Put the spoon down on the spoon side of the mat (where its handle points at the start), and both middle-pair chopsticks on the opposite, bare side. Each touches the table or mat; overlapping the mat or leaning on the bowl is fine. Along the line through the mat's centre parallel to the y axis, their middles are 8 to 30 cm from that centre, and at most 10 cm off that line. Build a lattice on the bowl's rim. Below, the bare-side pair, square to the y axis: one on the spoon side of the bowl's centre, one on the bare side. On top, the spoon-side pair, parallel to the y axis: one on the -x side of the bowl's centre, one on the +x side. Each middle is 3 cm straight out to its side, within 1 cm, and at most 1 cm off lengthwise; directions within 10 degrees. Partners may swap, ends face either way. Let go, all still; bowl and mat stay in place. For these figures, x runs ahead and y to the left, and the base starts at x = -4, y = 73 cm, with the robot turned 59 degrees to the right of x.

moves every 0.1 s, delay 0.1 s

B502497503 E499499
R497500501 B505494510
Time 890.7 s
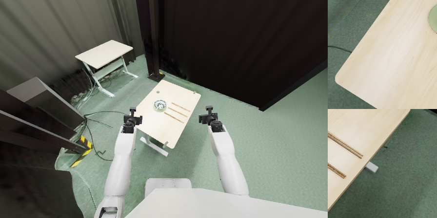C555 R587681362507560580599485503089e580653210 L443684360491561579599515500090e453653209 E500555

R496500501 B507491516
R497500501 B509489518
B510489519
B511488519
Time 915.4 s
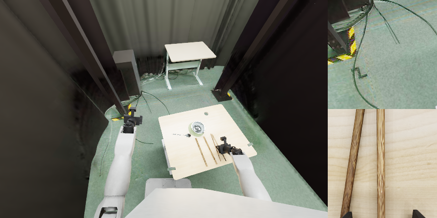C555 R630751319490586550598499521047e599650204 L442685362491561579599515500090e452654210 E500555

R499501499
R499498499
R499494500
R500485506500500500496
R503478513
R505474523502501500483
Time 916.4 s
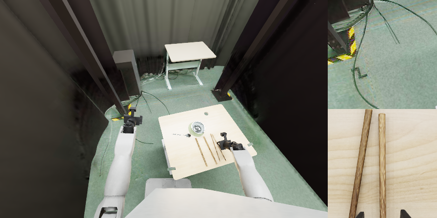C555 R629742326490587548598500521028e600649206 L442685362491561579599515500090e452654210 E500555

R503494505
R503497501
R503497501
R503497502
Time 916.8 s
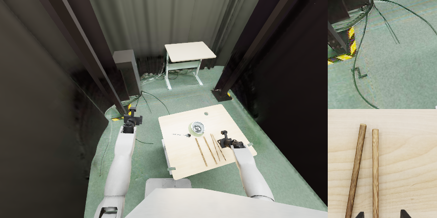C555 R630740328490587549598500521028e601649208 L442685362491561579599515500090e452654210 E500555

R503497502
R502497502
R502498502
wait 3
R501502497
R500504495
R500510489
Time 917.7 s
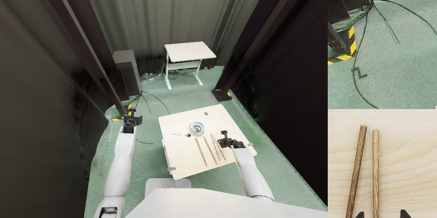C555 R630740328490587549598500521028e601649208 L442685362491561579599515500090e452654210 E500555

R500515483
R501519479
R502521478
R501519483
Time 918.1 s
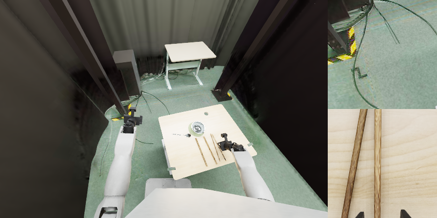C555 R630745322490587549598499522028e601649205 L442685362491561579599515500090e452654210 E500555

R501516488
R501510493
R500507496
R500503499501500500472
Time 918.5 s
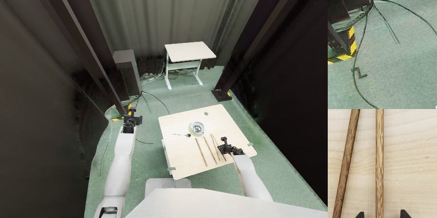C555 R631750317490587548598499522028e600649204 L442685362491561579599515500090e452654210 E500555

R500502499501500500472
R499502500500500500486
hold
hold
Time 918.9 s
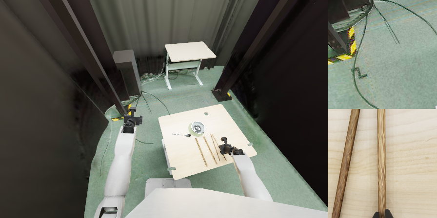C555 R631750318490587549597499522004e600649204 L442685362491561579599515500090e452654210 E500555

R500502499
R499497499
R498491500
R491481508
R484474514
R477474520
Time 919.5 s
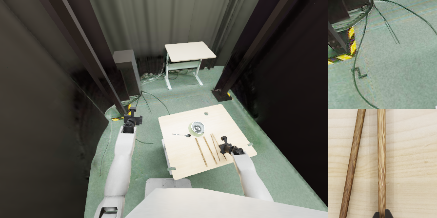C555 R630746319490587548598499522004e600649202 L442685362491561579599515500090e452654210 E500555

R473478523
R475482522
R472481525
R473479526
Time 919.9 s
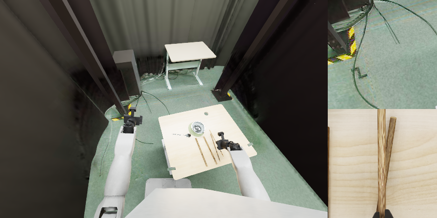C555 R621739325490587548598499521004e597650203 L442685362491561579599515500090e452654210 E500555

R474479525
R474480525
R473481525
R473481525
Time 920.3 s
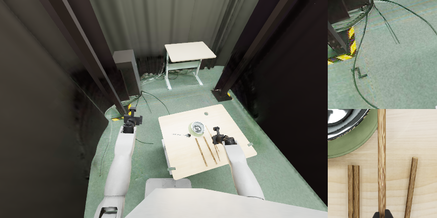C555 R611732334490587548598499521004e593651207 L442685362491561579599515500090e452654210 E500555

R472485527
R471489528
R472491526
R471496525
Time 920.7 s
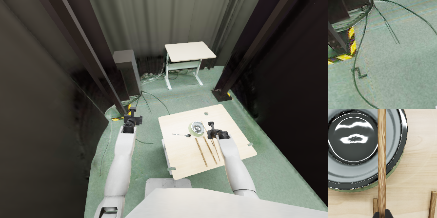C555 R600727344490587549598499521004e587653214 L442685362491561579599515500090e452654210 E500555

R472501525
R474502523
R481499517
R486501514
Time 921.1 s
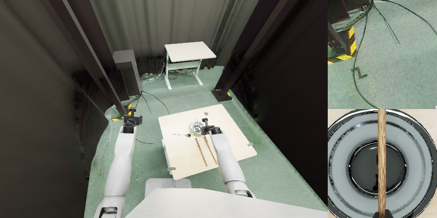C555 R590728352490587549598500522005e581653222 L442685362491561579599515500090e452654210 E500555

R488504512
R489505511
R490503510
R491500510
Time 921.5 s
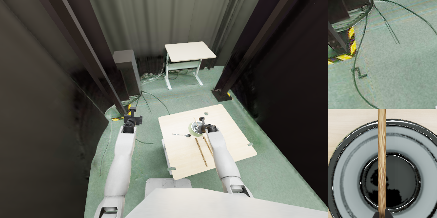C555 R586731355490587548598500521005e578653226 L442685362491561579599515500090e452654210 E500555

R493499509
R495500506
R495502505
R495503504
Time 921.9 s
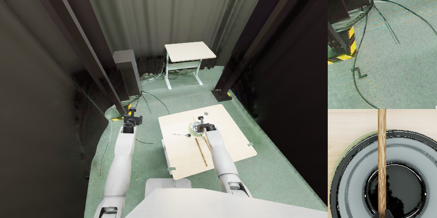C555 R584731358490587548598500521005e577653228 L442685362491561579599515500090e452654210 E500555

R495504505e490500506
R496502504e491500505
R493500503
R497498503
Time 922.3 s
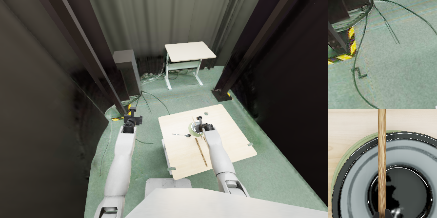C555 R582733358490587548598499521005e574652230 L442685362491561579599515500090e452654210 E500555

R500498502
R500498502
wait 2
R500502501
R499505501
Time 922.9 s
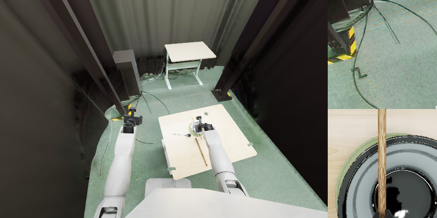C555 R581733359490587548598499522005e573652231 L442685362491561579599515500090e452654210 E500555

R499509502
R498512502
R498510501
R499506500
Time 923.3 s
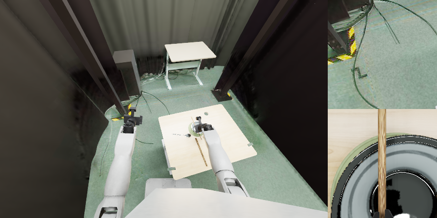C555 R582736360490587548598499522005e573652232 L442685362491561579599515500090e452654210 E500555

R498503500500500501519
R498502500500500501519
R499501500500500500514
hold
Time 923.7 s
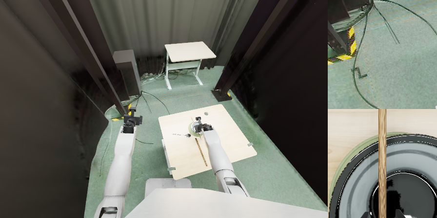C555 R581737360490587548598499522021e573652233 L442685362491561579599515500090e452654210 E500555

hold
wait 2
R500495499
R501489498
R512484492501501500512
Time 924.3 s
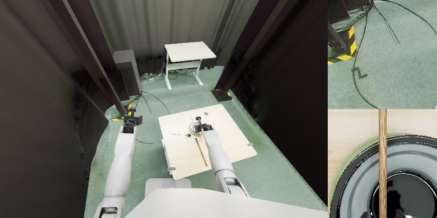C555 R581736360489587549598500522022e574652232 L442685362491561579599515500090e452654210 E500555

R522483486501502500512
R532495476499504499507
R537504473499504499500
R533506474499503500500
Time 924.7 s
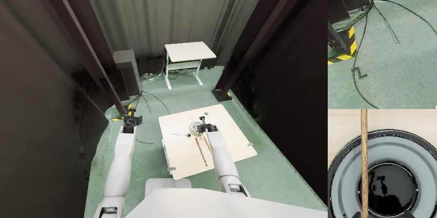C555 R589730356491586550598500519033e576653226 L442685362491561579599515500090e452654210 E500555

R520503483
R521502485500502499500
R526503482500503500500e504501485
R530503479501503500500
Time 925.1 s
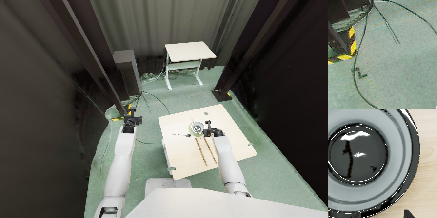C555 R598732347492587549599500515034e580653219 L442685362491561579599515500090e452654210 E500555

R523502484
R522505480499502499500
R527504480500503499500
R528503479500503500500
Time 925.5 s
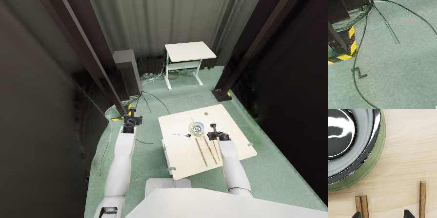C555 R608734340495587550599500511034e582653214 L442685362491561579599515500090e452654210 E500555

R523502484
R519506485
R515506487500501500500
R512507487
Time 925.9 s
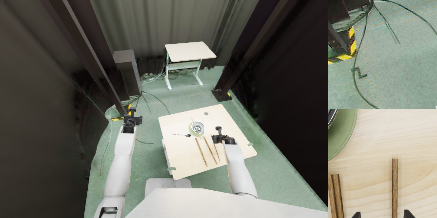C555 R617735334496587550600500508034e585653210 L442685362491561579599515500090e452654210 E500555

R509507488500501500500
R508507489
R508505490
R506505493
